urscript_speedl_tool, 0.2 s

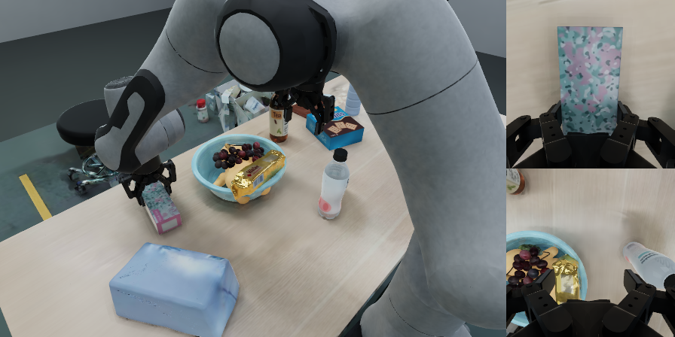R 125 424 677, -1 100 -1, 73 0 -68, 85. L -265 607 609, 1 100 0, 84 -1 54, 62. Camera 639, 0 64 77, 100 0 0

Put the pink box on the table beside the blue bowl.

speedl(in_tool([-0.219, -0.097, 0.066, 0.02, 0.02, -0.14]), a=5) # right
rq_move(0) # right
speedl(in_tool([0.003, 0.000, -0.001, -0.03, 0.01, 0.00]), a=5) # left
rq_move(19) # left
